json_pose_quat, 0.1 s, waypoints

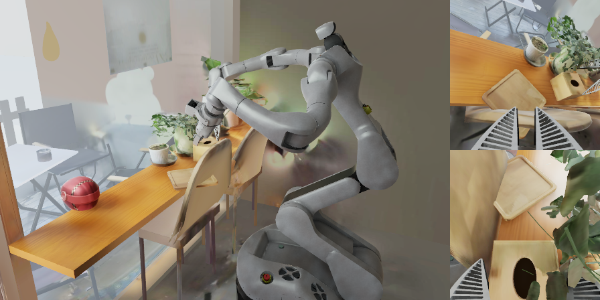R 584 -151 119, 1 48 -88, 100 0 0, 119. L 460 232 240, 49 -52 -70, -22 -85 48, 24. Base. Camera -128 1565 728, 31 -89 -34, -94 -33 0
{"right": {"position": [0.584, -0.151, 0.119], "rotation": [0.171, -0.686, -0.685, -0.175], "gripper": 0.119}, "left": {"position": [0.460, 0.232, 0.240], "rotation": [0.273, 0.921, -0.035, 0.276], "gripper": 0.024}, "base": [0.000, 0.000, 0.000]}

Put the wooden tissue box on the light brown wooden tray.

{"right": {"position": [0.579, -0.154, 0.099], "rotation": [0.173, -0.688, -0.684, -0.168]}, "left": {"position": [0.460, 0.232, 0.239], "rotation": [0.275, 0.920, -0.036, 0.278]}}
